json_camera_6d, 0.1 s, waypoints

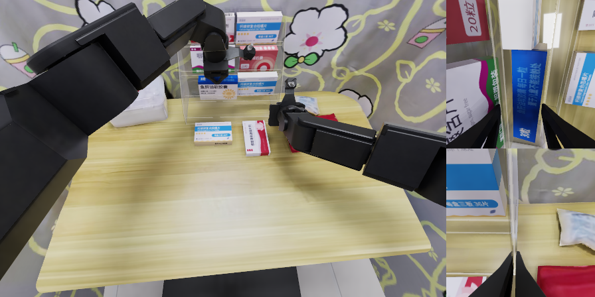R 188 -136 670, -2 -42 91, 100 -2 1, 3. L -19 -229 617, 2 26 96, 4 96 -26, 47. Base. Camera 577, -1 -51 -86
{"right": {"position": [0.188, -0.136, 0.670], "rotation": [-0.016, -0.908, -0.418, 1.000, -0.021, 0.009], "gripper": 0.003}, "left": {"position": [-0.019, -0.229, 0.617], "rotation": [0.999, -0.040, -0.007, 0.037, 0.964, -0.264], "gripper": 0.047}, "base": [0.000, 0.000, 0.000]}

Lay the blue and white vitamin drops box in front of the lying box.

{"right": {"position": [0.188, -0.136, 0.671], "rotation": [-0.019, -0.912, -0.409, 1.000, -0.026, 0.011], "gripper": 0.000}, "left": {"position": [-0.020, -0.208, 0.633], "rotation": [0.999, -0.037, 0.011, 0.038, 0.954, -0.296], "gripper": 0.048}, "base": [0.000, 0.000, 0.001]}
